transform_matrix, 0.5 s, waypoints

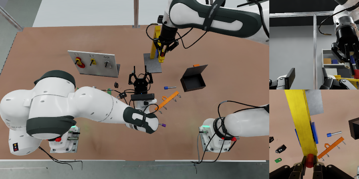R 393 -139 344, -24 5 -97, -13 -99 -2, 18. L 310 -7 334, 86 4 52, 5 -100 0, 59. Camera -53 19 935, 36 1 -93, -1 -100 -1
right matrix: 0.962 -0.130 -0.240 0.393 -0.122 -0.991 0.050 -0.139 -0.244 -0.018 -0.969 0.344; gripper: 0.018
left matrix: -0.515 0.047 0.856 0.310 -0.027 -0.999 0.039 -0.007 0.857 -0.002 0.516 0.334; gripper: 0.059

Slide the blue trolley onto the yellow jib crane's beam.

right matrix: 0.960 -0.129 -0.247 0.393 -0.120 -0.992 0.049 -0.138 -0.251 -0.017 -0.968 0.341; gripper: 0.032
left matrix: -0.516 0.047 0.855 0.310 -0.025 -0.999 0.040 -0.006 0.856 -0.001 0.517 0.334
